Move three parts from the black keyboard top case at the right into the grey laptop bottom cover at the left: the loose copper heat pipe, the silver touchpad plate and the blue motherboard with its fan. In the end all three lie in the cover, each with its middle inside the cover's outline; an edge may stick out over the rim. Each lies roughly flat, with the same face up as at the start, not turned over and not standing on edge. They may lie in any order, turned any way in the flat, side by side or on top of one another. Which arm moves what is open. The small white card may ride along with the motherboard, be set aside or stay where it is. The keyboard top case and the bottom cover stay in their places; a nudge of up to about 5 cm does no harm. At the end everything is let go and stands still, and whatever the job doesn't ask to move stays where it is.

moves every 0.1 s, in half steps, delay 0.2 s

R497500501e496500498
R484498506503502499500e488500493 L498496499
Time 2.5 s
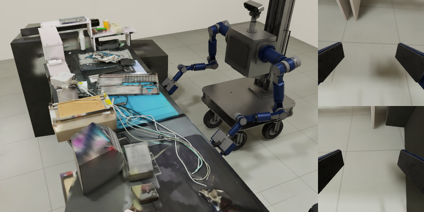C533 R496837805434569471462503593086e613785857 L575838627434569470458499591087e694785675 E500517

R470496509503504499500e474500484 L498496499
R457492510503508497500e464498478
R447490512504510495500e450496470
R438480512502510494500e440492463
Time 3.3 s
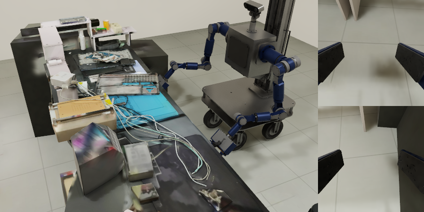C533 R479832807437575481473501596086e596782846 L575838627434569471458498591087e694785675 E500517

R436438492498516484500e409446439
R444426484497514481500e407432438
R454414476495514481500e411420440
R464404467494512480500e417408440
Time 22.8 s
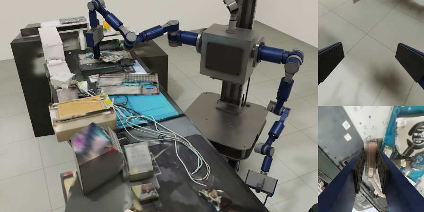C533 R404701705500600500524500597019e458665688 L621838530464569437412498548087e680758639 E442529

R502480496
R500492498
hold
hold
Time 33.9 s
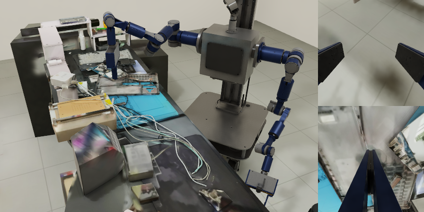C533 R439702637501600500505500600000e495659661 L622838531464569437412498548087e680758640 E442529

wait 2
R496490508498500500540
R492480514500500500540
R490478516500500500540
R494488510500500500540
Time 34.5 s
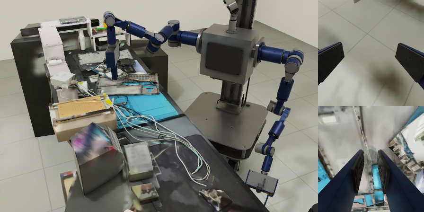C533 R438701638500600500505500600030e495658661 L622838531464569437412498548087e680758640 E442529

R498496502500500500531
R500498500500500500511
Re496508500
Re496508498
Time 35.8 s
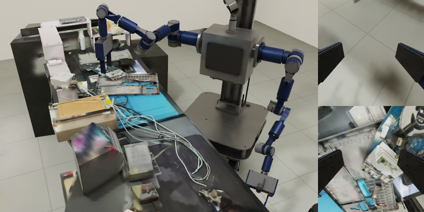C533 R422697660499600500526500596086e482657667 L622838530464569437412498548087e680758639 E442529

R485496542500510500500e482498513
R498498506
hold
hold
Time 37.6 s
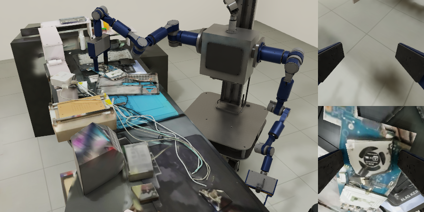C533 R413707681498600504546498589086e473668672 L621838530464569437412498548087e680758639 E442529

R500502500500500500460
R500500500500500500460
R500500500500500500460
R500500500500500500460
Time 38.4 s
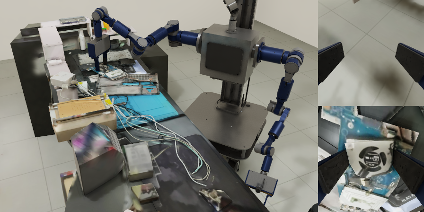C533 R413707681499600504546498589069e473668672 L621838530464569437412498548087e680758639 E442529

R506472494496500498490e490486510
R504472496496500500490
R504472494496500498490
R504480496
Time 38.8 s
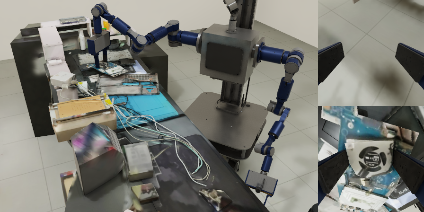C533 R414701680499600502546499589069e471665673 L621838530464569437412498548087e680758639 E442529

R502492500
hold
hold
hold
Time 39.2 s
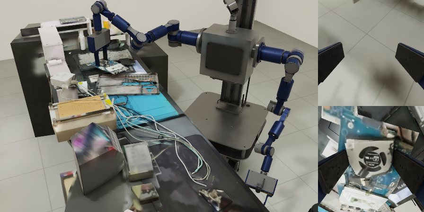C533 R415698679500600501546499589069e472662674 L621838530464569437412498548087e680758639 E442529

R503500478498490500490e508496494
R516508422500470500490e529490479
R539516361502446498490e553482465
R568518319500432498490e569474460
R590514312498430500490e575474462
R596512340498438502490e567478470
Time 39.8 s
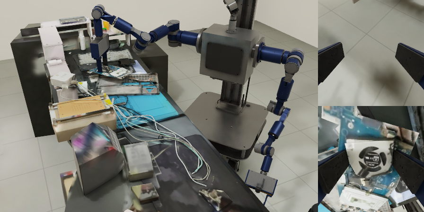C533 R421701658501600501518499598069e479660670 L621838530464569437412498548087e680758639 E442529

R570506400498462502490e544486481
R529500463500486500490e516494494
R504498494
hold
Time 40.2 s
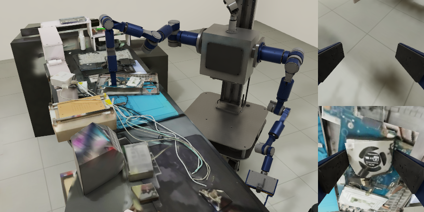C533 R438703628500600500480500598069e491656663 L622838530464569437412498548087e680758639 E442529

hold
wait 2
R500512500
R500522500
R500524500
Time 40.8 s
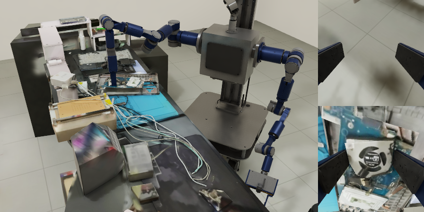C533 R437703629500600500481500598069e491656663 L622838530464569437412498548087e680758639 E442529

R500522500
R500516500
R500516500
R500516500e498524496
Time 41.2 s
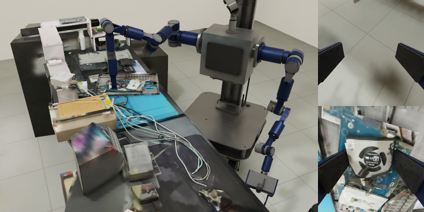C533 R437708629500600501481499598069e492660662 L622838530464569437412498548087e680758639 E442529

R502508500e496520498
R500502500500500500518
R500500500500500500518
R500500500500500500512
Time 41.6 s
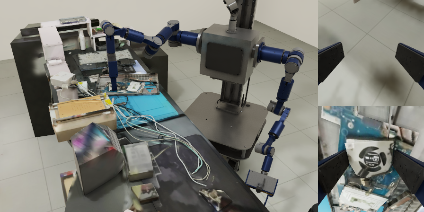C533 R437710629500600500481500598074e492663661 L622838530464569437412498548087e680758639 E442529

hold
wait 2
R500488500
R500476500
R500470502
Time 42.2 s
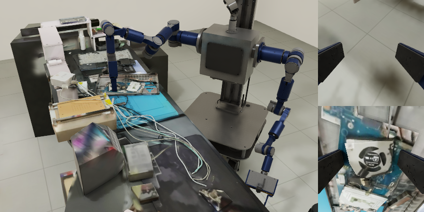C533 R437710629500600500481500598086e492663661 L622838530464569437412498548087e680758639 E442529

R500472502
R500476500
R500488500
hold
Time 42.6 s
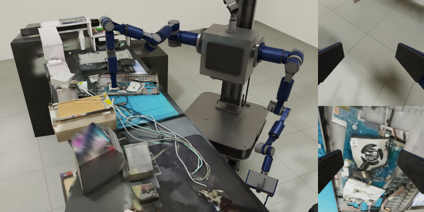C533 R437704629500600500481500598086e491659663 L622838530464569437412498548087e680758639 E442529

hold
hold
R510454514e506468506
R533374547e521410521
R539362553e527404527
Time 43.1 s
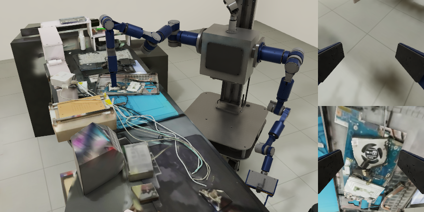C533 R438701629500600500481500598086e491656663 L622838530464569437412498548087e680758639 E442529

R519432527e514454514
R504486504
hold
hold
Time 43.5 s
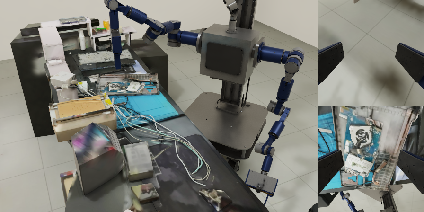C533 R443682637500600500481500598086e494643667 L622838530464569437412498548087e680758639 E442529

hold
hold
hold
hold
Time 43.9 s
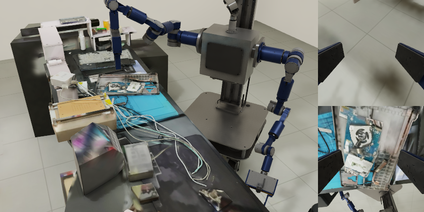C533 R443682637500600500481500598086e494643667 L622838530464569437412498548087e680758639 E442529

hold
hold
hold
hold
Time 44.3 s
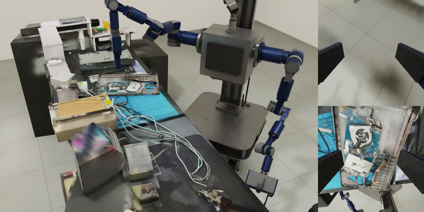C533 R443682637500600500481500598086e494643667 L622838530464569437412498548087e680758639 E442529

hold
hold
hold
hold
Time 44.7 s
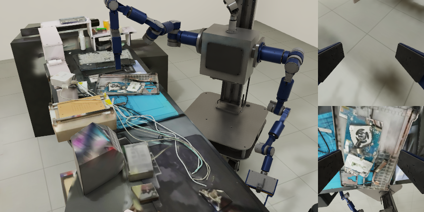C533 R443682637500600500481500598086e494643667 L622838530464569437412498548087e680758639 E442529

done
